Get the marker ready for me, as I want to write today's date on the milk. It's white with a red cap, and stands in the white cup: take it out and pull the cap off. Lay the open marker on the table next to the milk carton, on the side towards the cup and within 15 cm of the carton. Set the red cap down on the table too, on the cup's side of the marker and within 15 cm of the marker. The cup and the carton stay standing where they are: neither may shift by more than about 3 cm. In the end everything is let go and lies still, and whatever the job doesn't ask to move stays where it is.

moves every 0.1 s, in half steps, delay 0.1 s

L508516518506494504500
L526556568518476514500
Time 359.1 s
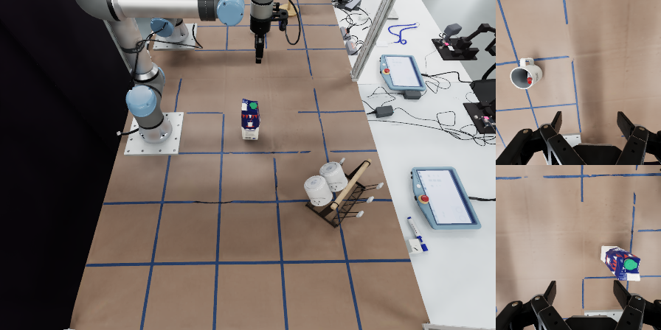C561 R509674472496600499500499400088 L504680579486599499491498400088

L547610636536452526500
L559660702554432536500
L549638678548440530500
L541654702556436534500
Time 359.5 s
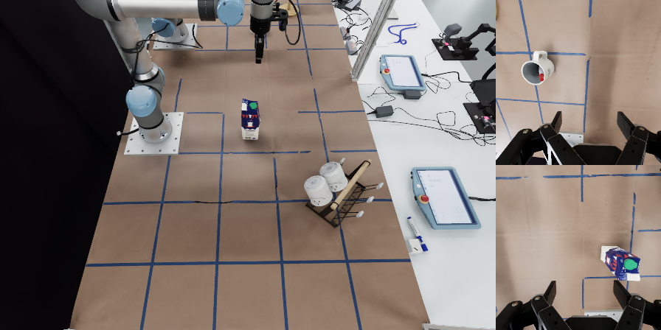C561 R509674472496600499500499400088 L508691592477597508507510401088

L527648698556440532500
L519630674550450528500
L511594628536464520500
L504560582522478512500
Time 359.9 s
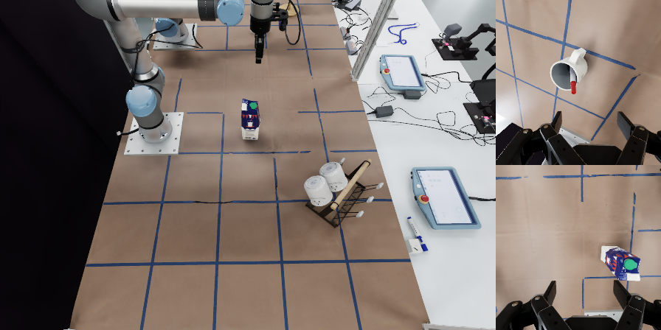C561 R509674472496600499500499400088 L512708615461590521528533410088

L502532544512488506500
L502516522506494502500
L502506512
L502502506
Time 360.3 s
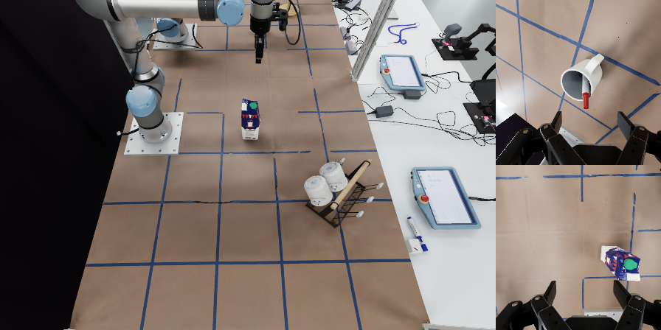C561 R509674472496600499500499400088 L513713622456586524532541415088

hold
hold
hold
hold
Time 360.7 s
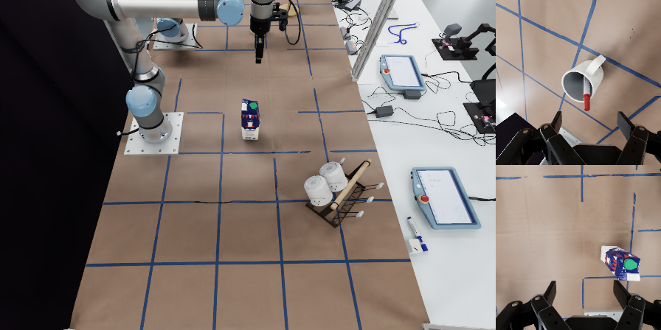C561 R509674472496600499500499400088 L513714623456586525533541415088

hold
L494508500500500500460
L488518504500500500460
L482528506500500500460
L478536508
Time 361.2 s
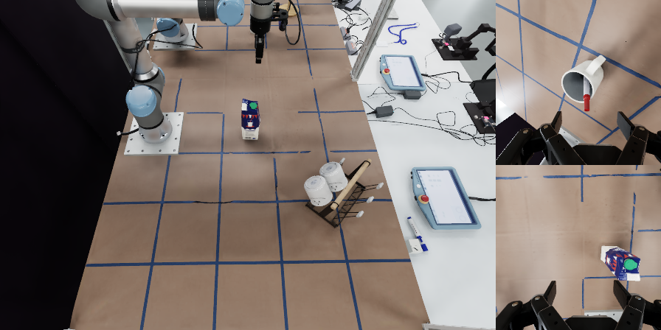C561 R509674472496600499500499400088 L513715623456586525533541415083

L476536510500500500460
L476538510500502500464
L478532510500502500478
L482528508500500500480
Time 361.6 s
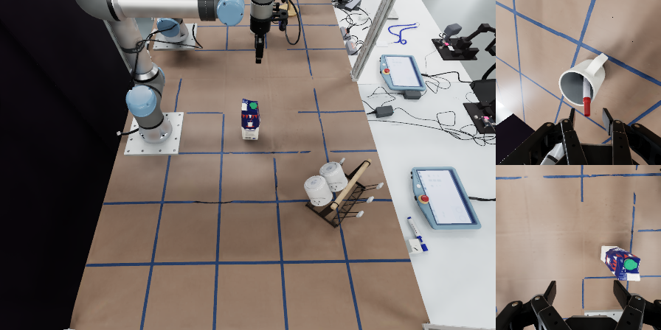C561 R509674472496600499500499400088 L510719624456586525533541415045

L488518506500500500485
L492510504
L496504502500500500472
L496502502500500500472
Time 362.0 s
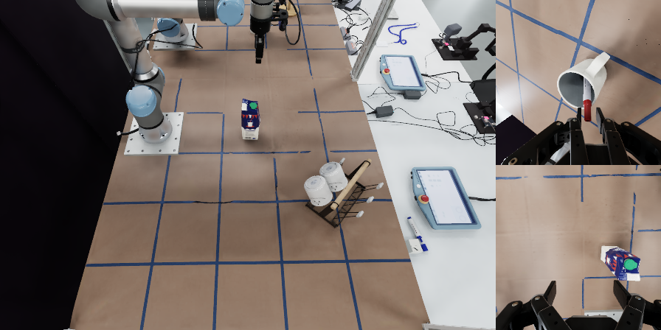C561 R509674472496600499500499400088 L508722625456586525533541415028

L498500502500500500472
hold
L498498500500500500482
L500498500500500500489
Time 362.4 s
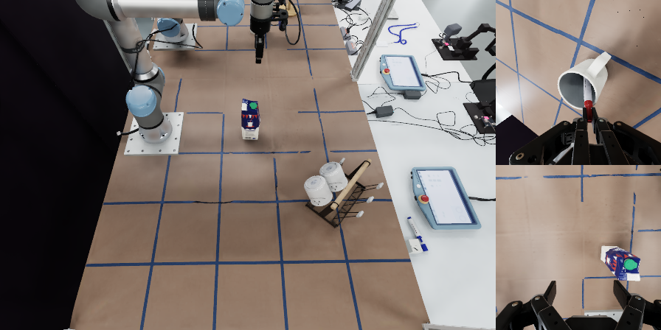C561 R509674472496600499500499400088 L508722625456586525533541415011

L500482496500500500489
L500466492500500500489
L502428486
L504396478
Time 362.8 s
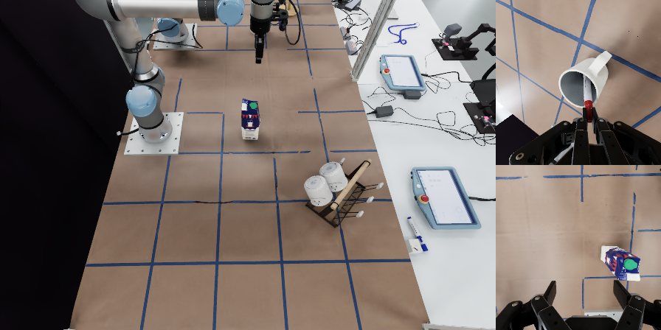C561 R509674472496600499500499400088 L508721625455586525533541415011

L506374464
L506362454
L508358438
L508360426
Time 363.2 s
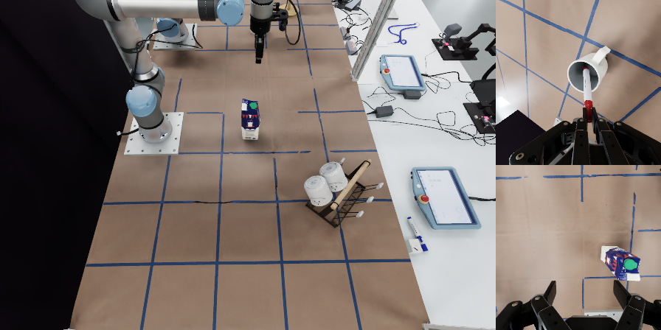C561 R509674472496600499500499400088 L508707622455586525533541415011

L508394438
L506428454
L504458472
L502478484
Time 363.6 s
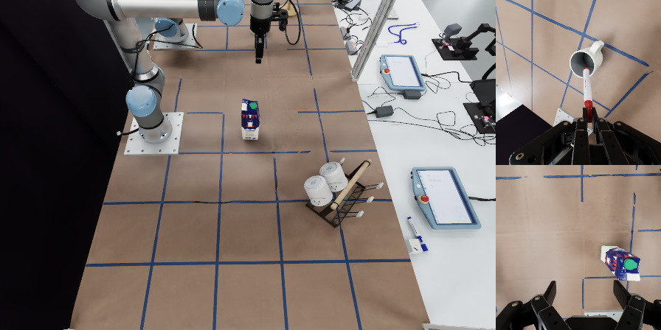C561 R509674472496600499500499400088 L509694615455586525533541415011

L502490492
L500496496
hold
hold
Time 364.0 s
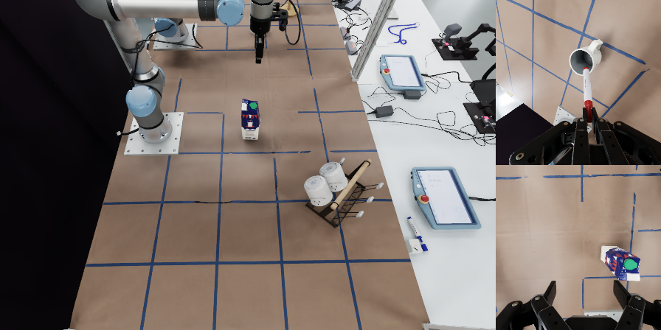C561 R509674472496600499500499400088 L509691613456586525533541415011

hold
hold
hold
hold
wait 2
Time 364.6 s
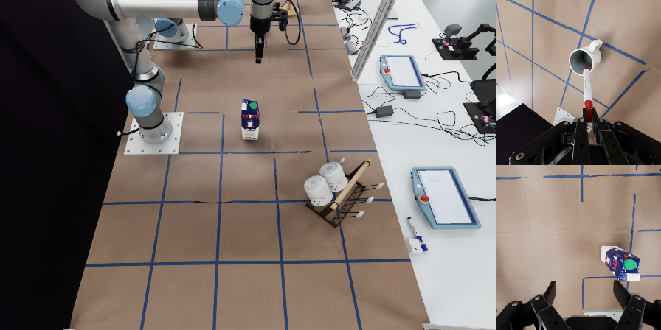C561 R509674472496600499500499400088 L509692613456586525533541415011

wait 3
L504504490498500498490
L510516468496500494490
L520538430488498488490
L529562384482496480490
L537584336472494474490
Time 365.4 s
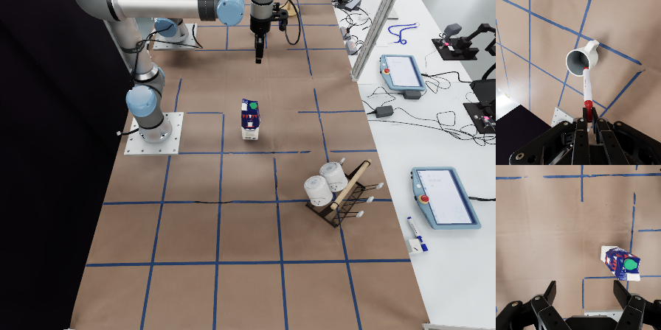C561 R509674472496600499500499400088 L510693610458588523534539414011

L541600290464494468490
L539610250456494464490
L527586296464496472490
L519584272458498472490
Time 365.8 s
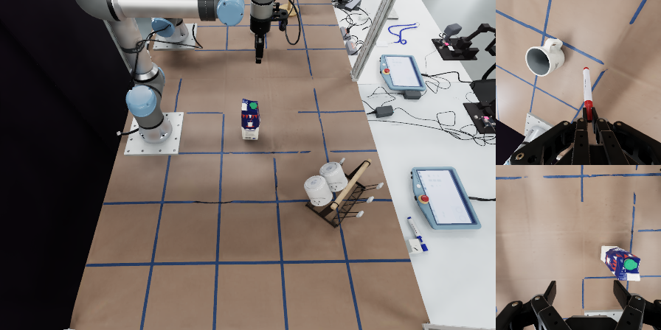C561 R509674472496600499500499400088 L516706584471595508541520411011

L505580248450500472490
L499562296460500478490
L485560266452502476490
L469552248446504478490
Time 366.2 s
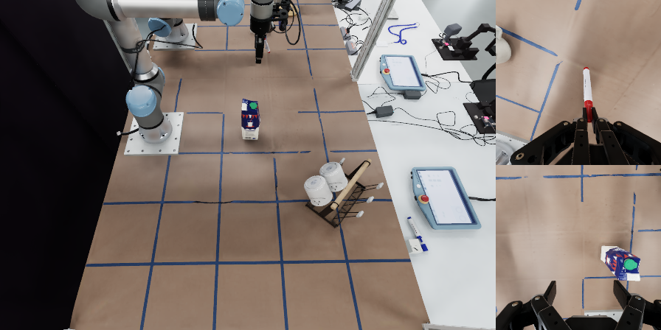C561 R509674472496600499500499400088 L517713561480598493542502409011

L469538296456504482490
L451532278450508484490
L433522274448510486490
L415512266444512488490
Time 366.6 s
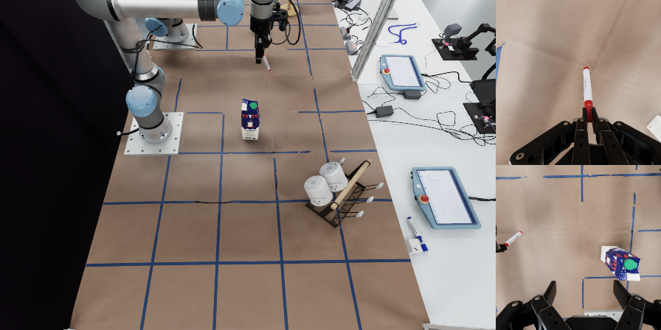C561 R509674472496600499500499400088 L514718534488596473540480410011

L401504272444514490490
L397496297448514492490
L405492332456514494490
L423494378468510496490
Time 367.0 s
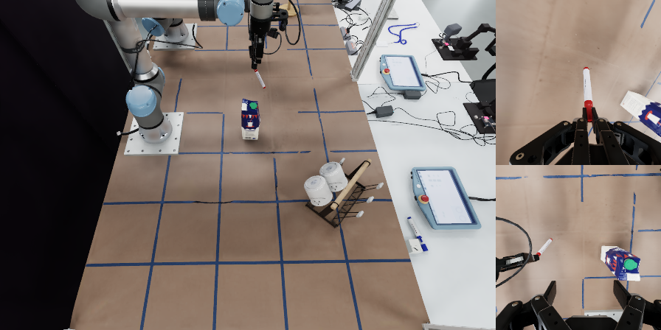C561 R509674472496600499500499400088 L502718505491587451533456416011

L448496422478508498490
L468500454488504500490
L482502476494502500490
L490502488
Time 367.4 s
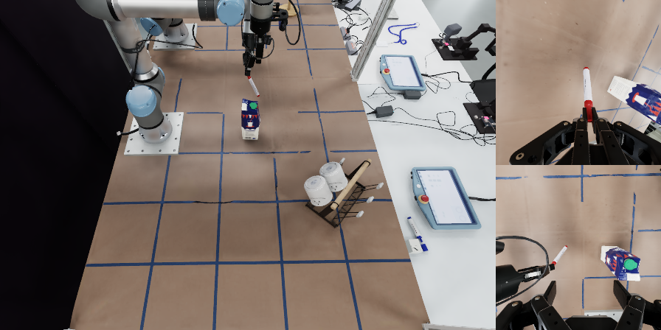C561 R509674472496600499500499400088 L497718496491582444530449419011

L494504492
L494504496
L496504496
L498502498
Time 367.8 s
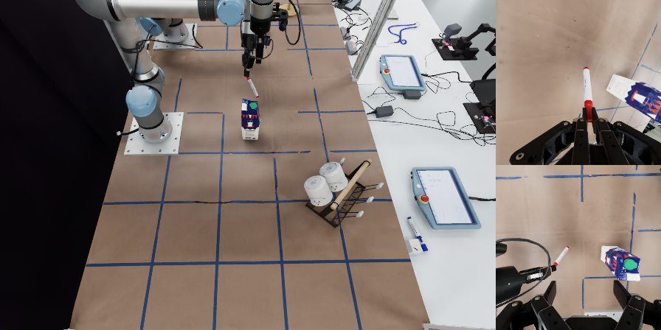C561 R509674472496600499500499400088 L496718495491582444530448420011

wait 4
R502520506504504506500
R502570518512514524500
R502640538524530550500
R494708558534550578500
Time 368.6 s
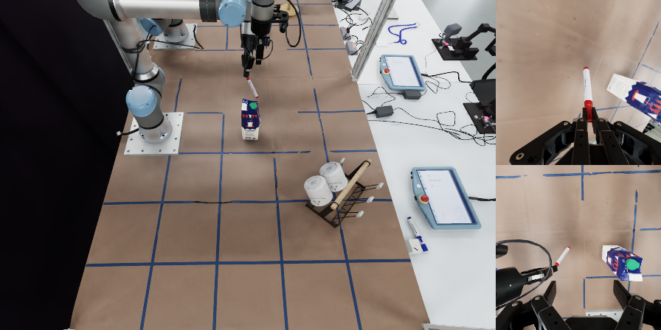C561 R509677472493600501498501400088 L495718495490582444530448420011

R486754574543568604500
R486708562534558586500
R478710568534568596500
R474696568530570598500
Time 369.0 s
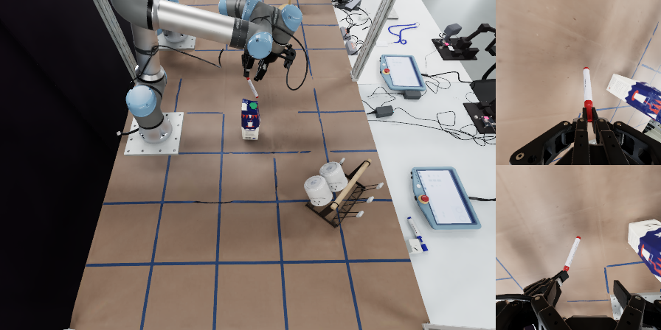C561 R508703480461590521473511404088 L495718495490582444530448420011

R474682566526570598500
R478648554520560584500
R486600538512542560500
R492560522508526536500
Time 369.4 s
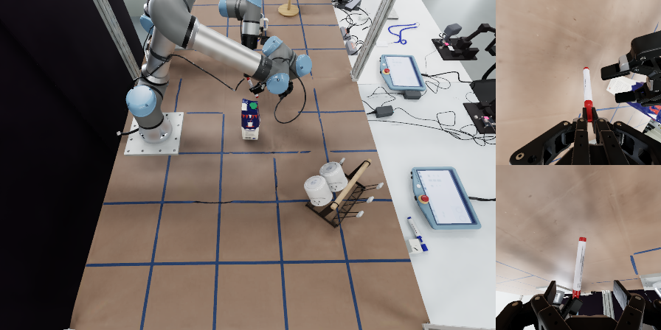C561 R505725487440567544445505417088 L496718495490582444530448420011

R496530512504514520500
R500514506502506510500
R500506502
hold
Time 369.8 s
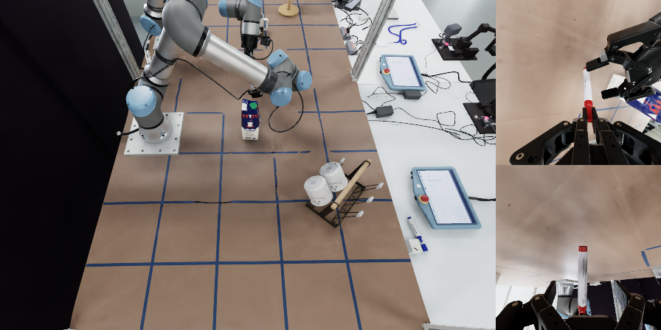C561 R504730489436558550438500421088 L496718495490582444530448420011

hold
hold
hold
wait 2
R500502500500500498460
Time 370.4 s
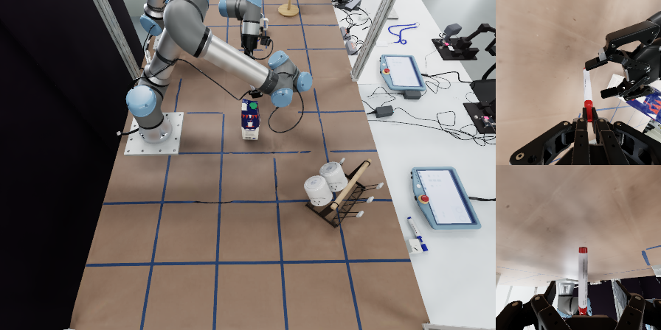C561 R504730490436558551438500422088 L496718495490582444530448420011

R500506502500500498460
R500508502500500498460
R498510504
R498510504500500500460
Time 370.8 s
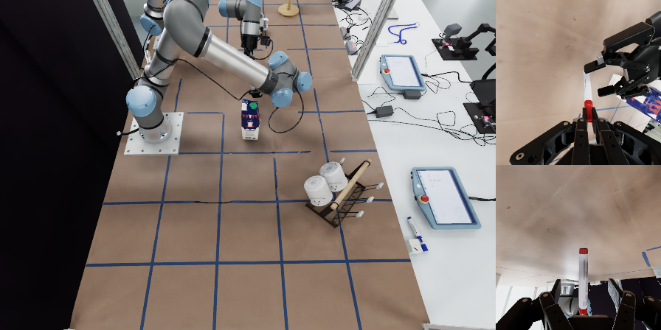C561 R504731490436558551438500422068 L496718495490582444530448420011

R498512506500500500466
R496510504500500500460
R496508504500500500460
R496506502500500500462
